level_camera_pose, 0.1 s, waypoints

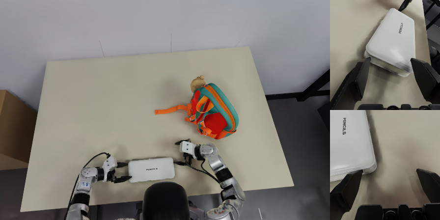R 50 989 237, -84 54 8, 11 2 99, 81. L -167 971 154, 88 43 19, 35 -34 -87, 57. Camera 1012, 0 91 42, 100 0 0
R513747309416554508511502599081 L458743289588543519535466413057

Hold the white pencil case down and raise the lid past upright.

R511747309415553509511501599081 L460742288590541516532465412056
